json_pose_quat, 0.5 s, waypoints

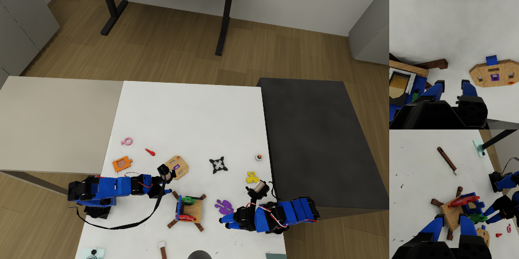R -37 -126 152, -17 73 -66, 39 67 63, 24. L 75 78 56, 17 -58 -79, 93 37 -7, 27. Camera -90 -19 824, 47 2 -88, 8 -100 2
{"right": {"position": [-0.037, -0.126, 0.152], "rotation": [0.160, -0.149, -0.899, -0.380], "gripper": 0.024}, "left": {"position": [0.075, 0.078, 0.056], "rotation": [0.246, 0.522, 0.791, -0.205], "gripper": 0.027}}

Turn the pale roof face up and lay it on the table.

{"right": {"rotation": [0.161, -0.151, -0.899, -0.378]}, "left": {"position": [0.124, 0.097, 0.047], "rotation": [0.046, 0.432, 0.900, -0.031], "gripper": 0.026}}
